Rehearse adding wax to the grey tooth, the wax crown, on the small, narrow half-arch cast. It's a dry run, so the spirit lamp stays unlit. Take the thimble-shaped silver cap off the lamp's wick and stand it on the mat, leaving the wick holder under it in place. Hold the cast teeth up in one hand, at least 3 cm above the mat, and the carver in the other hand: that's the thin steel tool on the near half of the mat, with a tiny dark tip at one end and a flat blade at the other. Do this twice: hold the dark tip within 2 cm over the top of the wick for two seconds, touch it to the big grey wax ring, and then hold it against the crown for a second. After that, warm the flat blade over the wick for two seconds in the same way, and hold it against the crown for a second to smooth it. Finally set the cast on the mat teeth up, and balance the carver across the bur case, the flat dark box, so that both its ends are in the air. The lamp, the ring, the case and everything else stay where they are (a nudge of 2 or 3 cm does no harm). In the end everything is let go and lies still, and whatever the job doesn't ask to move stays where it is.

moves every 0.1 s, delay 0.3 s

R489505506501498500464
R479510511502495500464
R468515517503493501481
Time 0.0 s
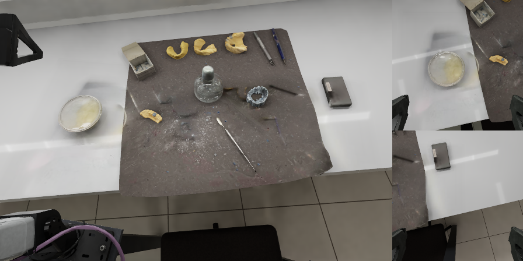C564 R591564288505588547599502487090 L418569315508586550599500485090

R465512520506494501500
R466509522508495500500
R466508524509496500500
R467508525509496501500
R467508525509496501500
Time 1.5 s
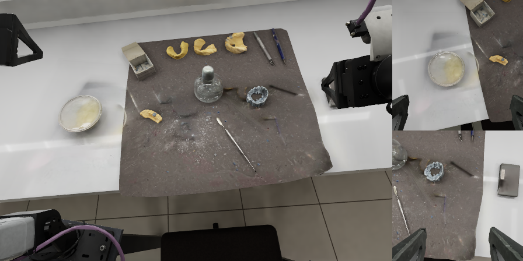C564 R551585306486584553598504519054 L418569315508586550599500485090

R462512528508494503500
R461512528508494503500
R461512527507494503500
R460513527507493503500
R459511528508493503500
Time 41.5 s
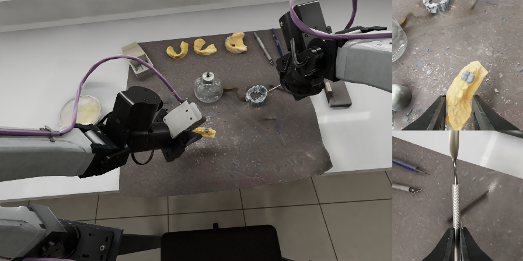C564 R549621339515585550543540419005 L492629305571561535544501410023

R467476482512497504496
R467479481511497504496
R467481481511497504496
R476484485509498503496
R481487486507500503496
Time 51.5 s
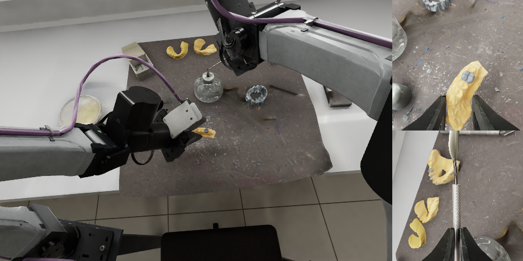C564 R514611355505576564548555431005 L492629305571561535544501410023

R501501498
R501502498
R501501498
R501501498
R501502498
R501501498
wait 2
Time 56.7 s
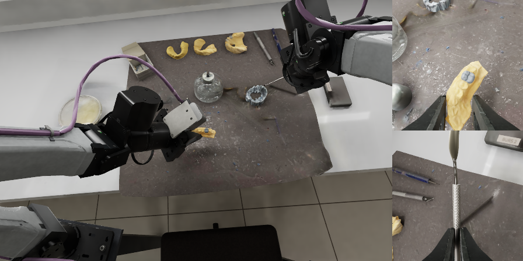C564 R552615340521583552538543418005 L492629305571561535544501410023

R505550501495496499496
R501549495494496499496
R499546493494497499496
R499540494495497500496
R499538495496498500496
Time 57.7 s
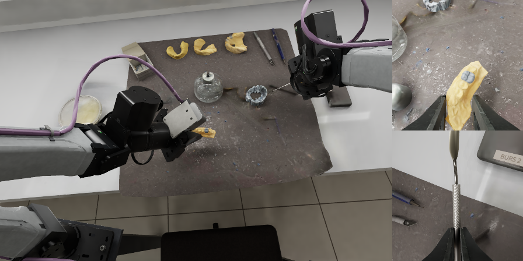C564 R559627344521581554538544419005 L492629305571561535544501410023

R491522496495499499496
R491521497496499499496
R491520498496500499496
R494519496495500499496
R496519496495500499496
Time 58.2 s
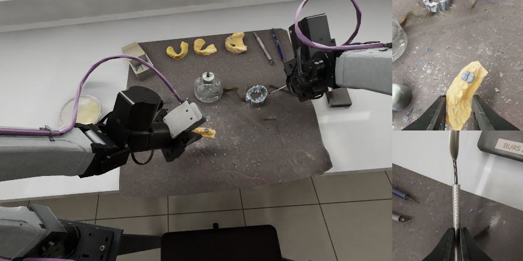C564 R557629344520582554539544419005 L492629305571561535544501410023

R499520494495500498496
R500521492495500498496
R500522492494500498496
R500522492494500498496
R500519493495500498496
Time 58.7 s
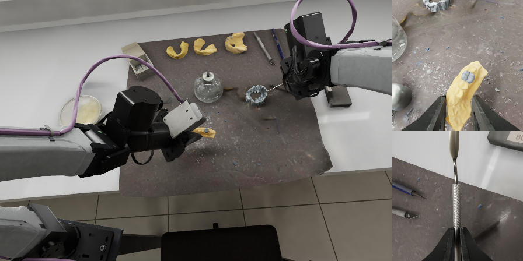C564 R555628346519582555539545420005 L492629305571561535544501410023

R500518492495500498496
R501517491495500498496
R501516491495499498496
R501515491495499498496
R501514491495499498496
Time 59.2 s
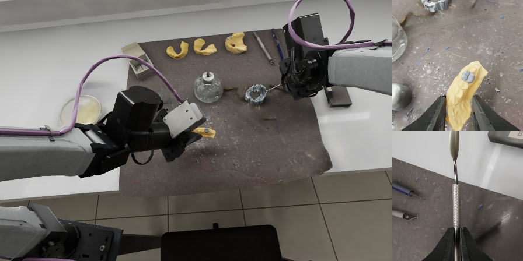C564 R554629346519582554538545419005 L492629305571561535544501410023

R501512490495499498496
R501511489495499498496
R501510490495499499496
R501510491495499499496
R501509491495499499496
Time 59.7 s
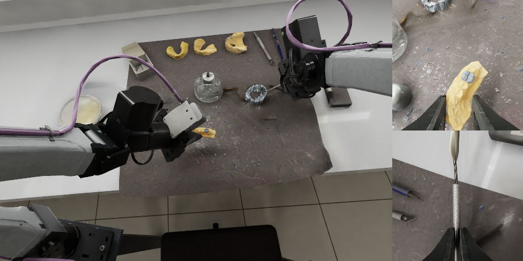C564 R554631347520581555538545419005 L492629305571561535544501410023

R501509490495499499496
R501508490495499499496
R501508490495499499496
R501508491495499499496
R501508491495499499496
R501508491496499499496
R501507491496499499496
R502507491496499499496
R502506492496499499496
R502506492496499499496
R501506492496499499496
R501506492496499499496
R502506493496499499496
R501505493496499500496
R501505493497499500496
R501505494497499500496
R501505494497499500496
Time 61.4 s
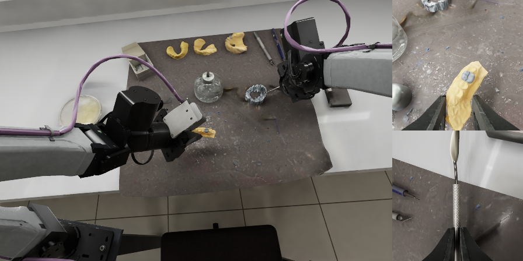C564 R554632346521582554538544419005 L492629305571561535544501410023

hold
R497485513506500503496
R497485514507501503496
R497485514507501504496
R500485512508503501496
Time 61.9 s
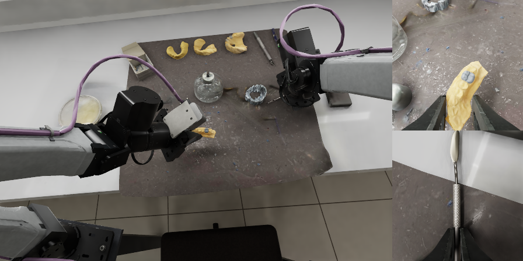C564 R555637341523586547541535416005 L492629305571561535544501410023

R502485510509505499496
R503486508509505498496
R506486506510507496496
R508486505510508495496
R508486505509507497496
R508486506508506499496
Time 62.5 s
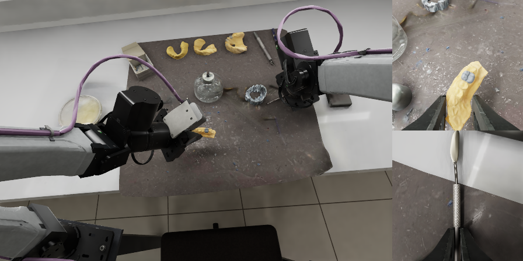C564 R555637341524585547542535416005 L492629305571561535544501410023

R507486506507506500496
R506486506506505500496
R506486506506505501496
R506486506506505501496
R505486506505504501496
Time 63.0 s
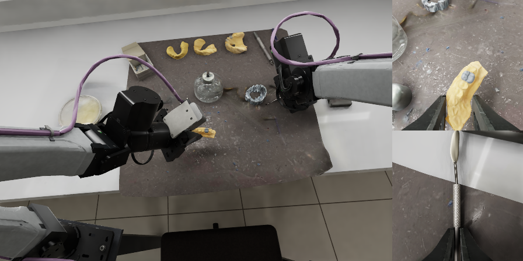C564 R555637341530581550542536417005 L492629305571561535544501410023

R504487506505503501496
R503487506504502500496
R501487507504501500496
R499488508505500501496
R498488509505500501496
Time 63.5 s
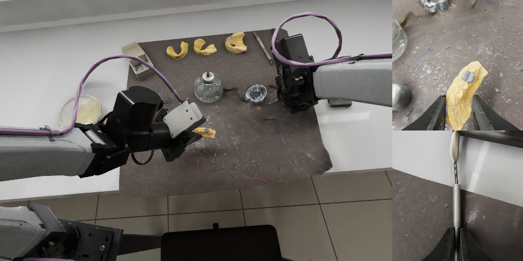C564 R556637340531581549539537415005 L492629305571561535544501410023

R497489509505500501496
R497492508504500501496
R497496506503499501496
R497497505
R497497504
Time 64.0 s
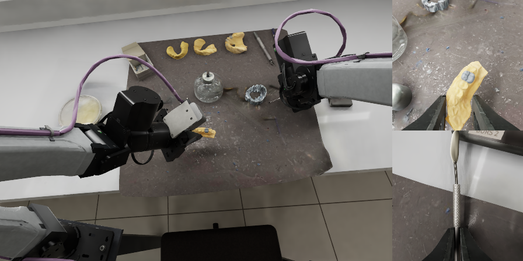C564 R557635340532580550538538415005 L492629305571561535544501410023

R498498502
R498499502
R498499501
hold
hold
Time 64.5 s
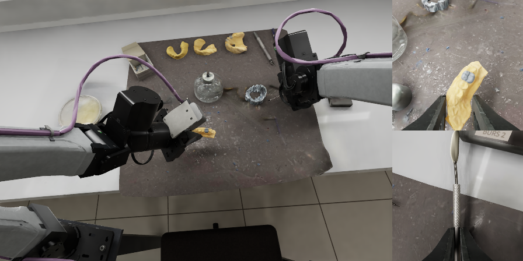C564 R557634341532579552538540416005 L492629305571561535544501410023

hold
R497499503
R495499504
R494500506
R494503504
R494507501
R493510499496500499496
R494513497495500499496
R496516495495500499496
R499519493495501498496
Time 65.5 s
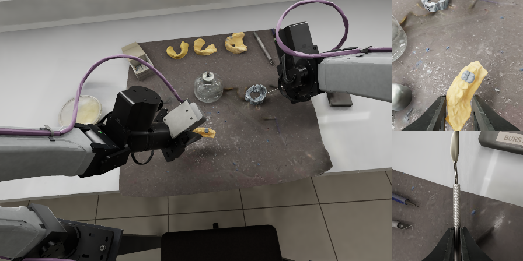C564 R555630345531577556537544418005 L492629305571561535544501410023

R500521492494501498496
R500521492494501498496
R500521492494501498496
R500518493495501498496
R501512495497500499496
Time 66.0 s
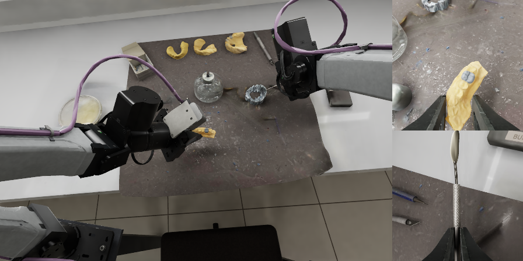C564 R554629346530577556538545419005 L492629305571561535544501410023

R501511494497500499496
R501511494496500499496
R501511494497500499496
R501511494497500499496
R501510494497499499496
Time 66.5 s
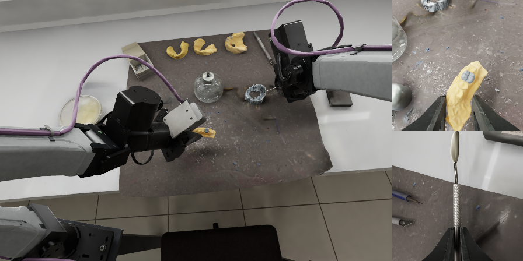C564 R554631346531578555537543418005 L492629305571561535544501410023

R501510494497499499496
R501509494497499499496
R501508494497499499496
R501507494497499499496
R502506494496499499496
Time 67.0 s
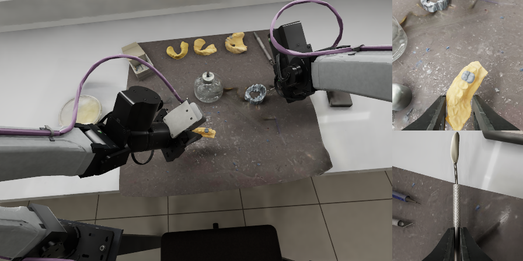C564 R554631346531578555536543418005 L492629305571561535544501410023

R502506494496499499496
R501505494497499499496
R501504494497499499496
R501503495497499499496
R501501497
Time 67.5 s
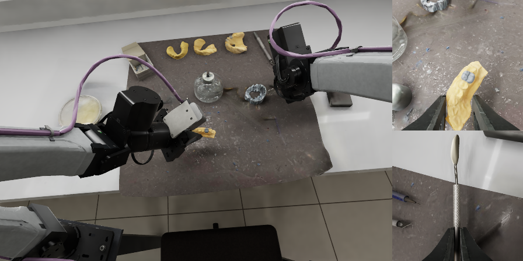C564 R554632346531577555536544418005 L492629305571561535544501410023

R499496502
R497486511506501503496
R497486511506501503496
R501479504506501503496
R504473497506501503496
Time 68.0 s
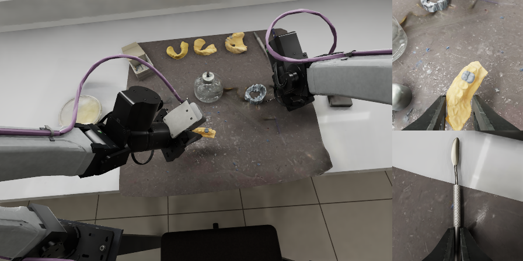C564 R555637342533581549539535415005 L492629305571561535544501410023

R503458494508498504496
R501443496511496505496
R489434503517492507496
R480434506521489508496
R469450506523486509496
R458463506524484509496
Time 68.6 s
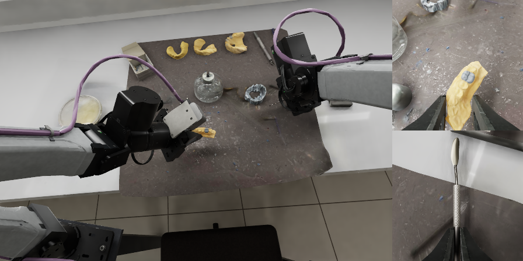C564 R555634336531582548540535415005 L492629305571561535544501410023

R450469508525482510496
R448465512528482512496
R448458515530483513496
R448452517532483515496
R446450517533483515496
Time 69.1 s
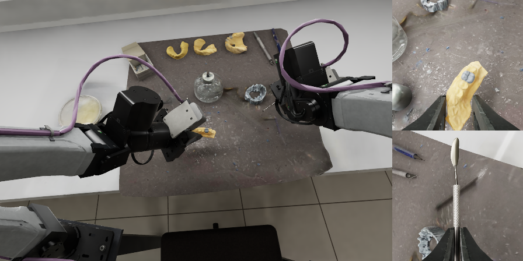C564 R544625330513576564552550431005 L492629305571561535544501410023

R446449515533483516496
R448450512531485515496
R449453510529486515496
R456460506524490512496
R463470502519494510496
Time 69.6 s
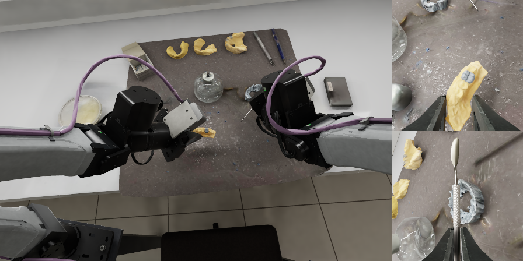C564 R527623327489561579558568456005 L492629305571561535544501410023

R476474504514497508496
R482477503512500507496
R486478503511502506496
R486481501510503506496
R488482502509503506496
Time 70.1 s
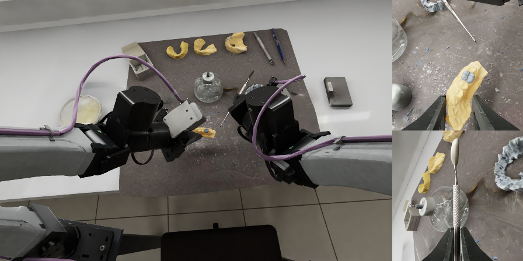C564 R514619324473547584557578474005 L492629305571561535544501410023

R491482504508504507496
R493482505508504507496
R492482504508504507496
R491482503508503507496
R491482503507504507496
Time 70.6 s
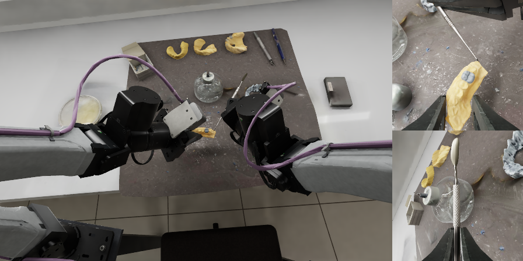C564 R509620321473546585558578477005 L492629305571561535544501410023

R493482504507504507496
R494482506507503507496
R496482507507503506496
R496482507507503506496
R496482507507503506496
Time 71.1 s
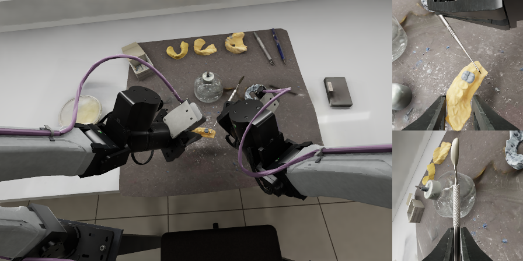C564 R507620320473545585558578477005 L492629305571561535544501410023

R496482507507503506496
R496483507506502506496
R497485506505501505496
R498489505504501504496
R498492504503501503496
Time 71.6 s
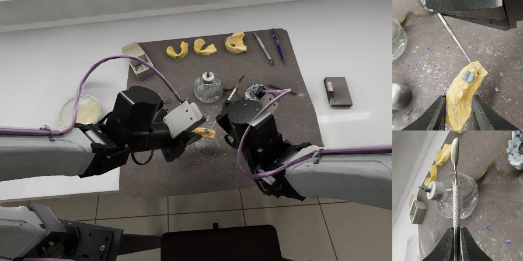C564 R507619320474543587556580478005 L492629305571561535544501410023

R499495502
R499498501
hold
hold
hold
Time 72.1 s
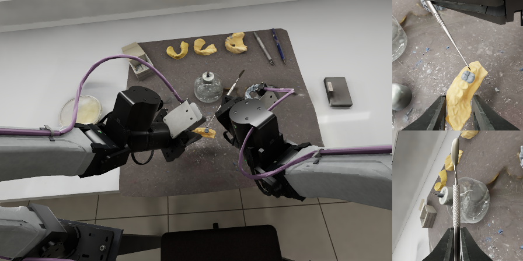C564 R506616321473538589552583480005 L492629305571561535544501410023

R499503500
R499506500
R498509499
R498507499
R498507499
R499506500
R500506500
R501504499
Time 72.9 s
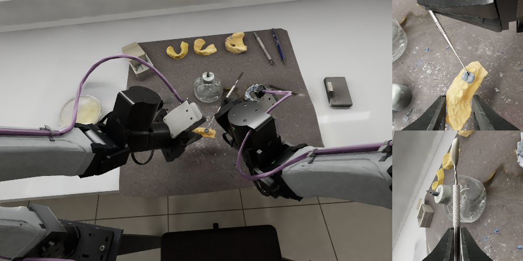C564 R506618321473538589552583480005 L492629305571561535544501410023

R501504498
R502505498
R502504498
R502505498
R501504498
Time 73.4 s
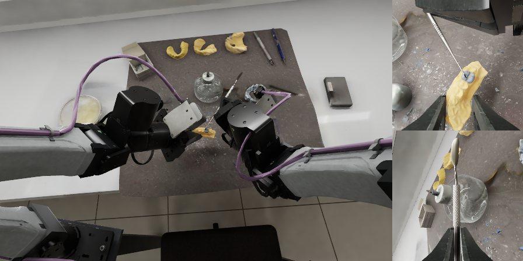C564 R506619322473537589551584481005 L492629305571561535544501410023

R502504498
R502504498
R502504498
R501504498
R501504498
R501504498
R501504499
R502505498
R502506497
R502506497
R502506498
R502506498498499498496
R502506498498499498496
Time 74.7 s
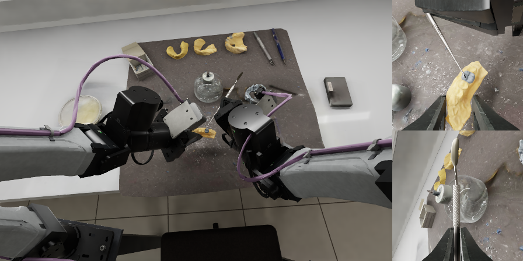C564 R506619321473536589551584482005 L492629305571561535543501410023

R502506498498499498496
R502506498498499498496
R502506498498499498496
R502505499
R501505499
R501504499 L500499502
R500504499 L500499502
R501504499 L501498502
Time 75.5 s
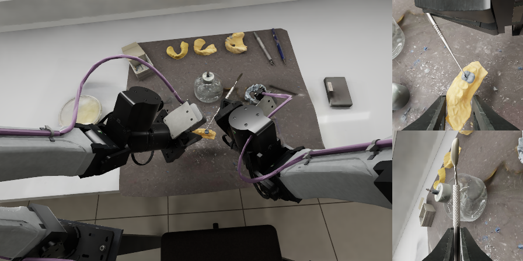C564 R506619321472536589551584482005 L492630304571562534543500410023

R501503499 L501498502
R501503499 L501498502
R501503499 L501498502
R501503499 L501498502
R501502499 L501498502
R501502499 L501498502
R501502499 L501498502
R501502499 L501498502
R501502500 L501498502
R501502500 L501498501
R501502500 L501498502
R501502500 L501498502
R505492502 L501498501
R510481504 L501498502
R509478504498494496496 L501498502
R507477504497488494496 L501498501
R499475504497482494496
R490470505498478497496 L498504496497501501490
R482459508501476500496 L496508494495501502490
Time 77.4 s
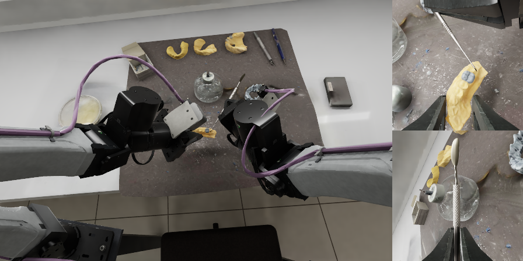C564 R508620321472541587555581479005 L492629305571561535543501410023

R476448513504475503496 L496509493495501503490
R475443515506475504496 L497508492495501503490
R476444515506475504496 L497508493496501502490
R477447514505475502496 L498506494497501502490
R478448514505475501496 L499503496
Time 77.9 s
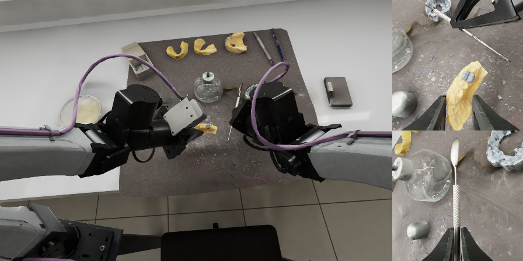C564 R512625318462564566576563483005 L493627306572558537544503410023

R478451516507476499496 L499503497
R480457517509477497496
R481465517509478495496
R483472517509478493496
R484475518508479492496
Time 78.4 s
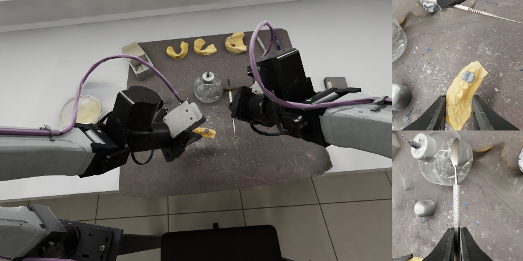C564 R509619318451573547584555502005 L492629305571561535543501410023

R485474520509479492496
R485473521510483495496
R486473520510486497496
R487473518509492501496
R486472520510496504496
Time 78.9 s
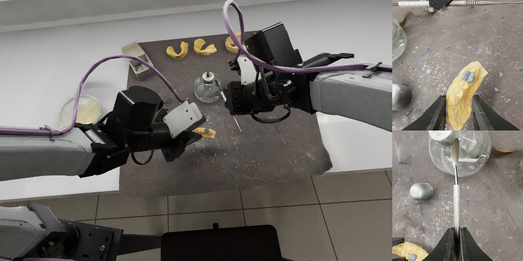C564 R507619318453583531588539527005 L492629305571561535543501410023

R486471521511499507496
R485470524511501508496
R484469525511502509496
R483469526511503509496
R484471524511503509496
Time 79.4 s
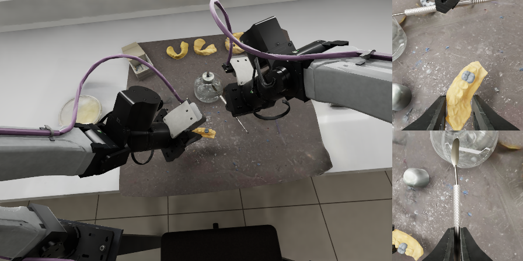C564 R508620317457587524587533537005 L492629305571561535543501410023

R487478519509503508496
R491484514507502506496
R494487510505501504496
R496489507504501503496
R498492504503500502496
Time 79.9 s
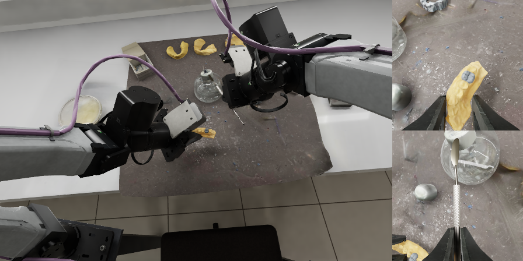C564 R505616321454584529586534538005 L492629305571561535543501410023

R499495501
R500497499
R501497498
R501498498
R502498498
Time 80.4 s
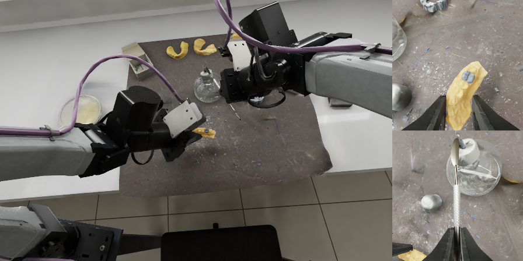C564 R504614324451581533585536539005 L492629305571561535543501410023

R501499498
R501501498
R501503498
R502503498
R502504498
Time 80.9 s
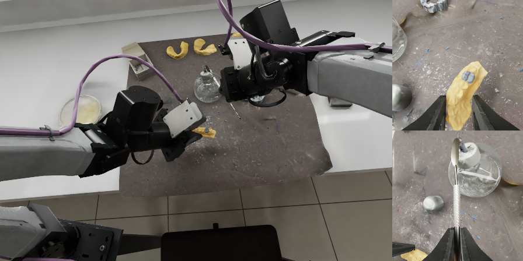C564 R504612324451580534585536539005 L492629305571561535543501410023

R501508497
R501512496
R501511497
R501509500
R500508501
R500509501
R500510500
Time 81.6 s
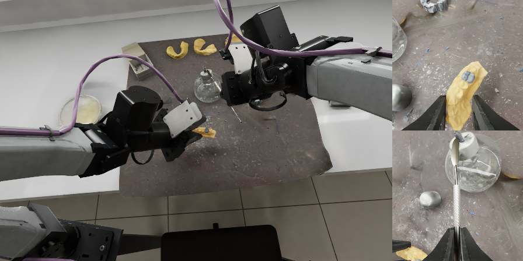C564 R504615322451581532585536538005 L492629305571561535543501410023

R500509500
R501509499
R501509498
R501507499
R502506498
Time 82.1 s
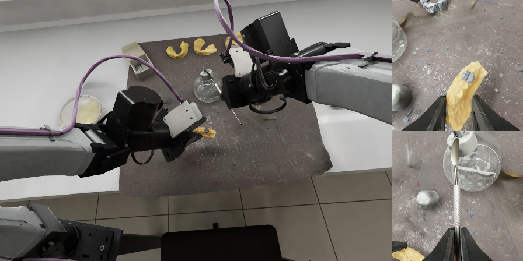C564 R505617322451581533585536539005 L492629305571561535543501410023

R500503501
R500503501
R500503501
R500503501
R500503500
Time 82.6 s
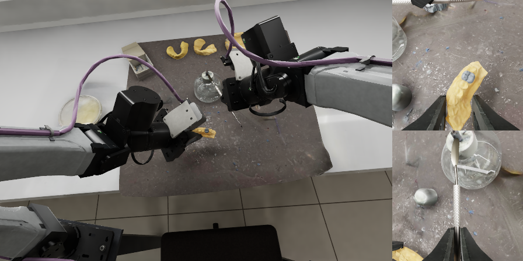C564 R505618321451581533585536539005 L492629305571561535543501410023

R500503500
R501503500
R500502500
R500502500
R500502500
R501502500
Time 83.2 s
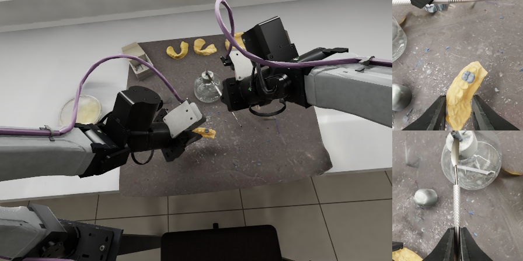C564 R505618321451580533585536539005 L492629305571561535543501410023

R502500497
R502498495
R503495493
R503489492
R503479494
R502471496
R499471501
R496472507
R495479511
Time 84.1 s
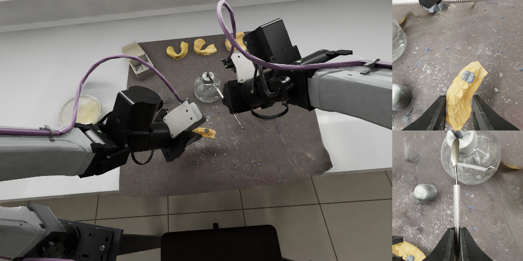C564 R506618319451581532585536539005 L492629305571561535543501410023

R495488510
R496497508
R498502505
R498507504
R499511503
